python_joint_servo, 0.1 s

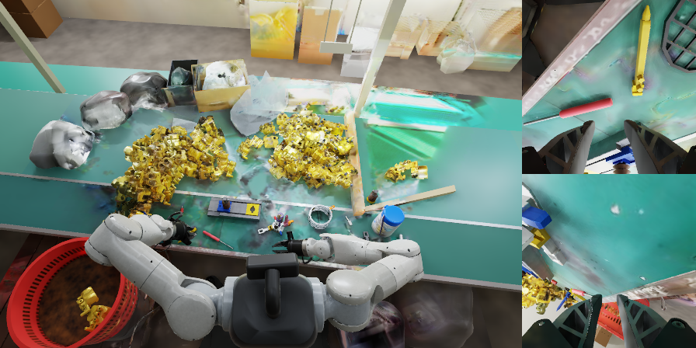R joints -38 -31 -17 -101 -174 14 -4, 296 -44 41, 21 81 -55, -86 -11 -50, 18. L joints -34 -42 96 -95 94 13 20, 381 323 85, 30 -39 -87, 79 61 0, 29. Camera -119 31 1310, 54 -2 -84, -5 -100 -1
right.servo_j([-0.662, -0.534, -0.290, -1.768, -3.038, 0.245, -0.074])
right.gripper.move(0.018)
left.servo_j([-0.590, -0.728, 1.680, -1.667, 1.645, 0.227, 0.348])
left.gripper.move(0.029)

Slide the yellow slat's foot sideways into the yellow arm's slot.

right.gripper.move(0.017)
left.servo_j([-0.558, -0.650, 1.705, -1.534, 1.648, 0.295, 0.444])
left.gripper.move(0.030)
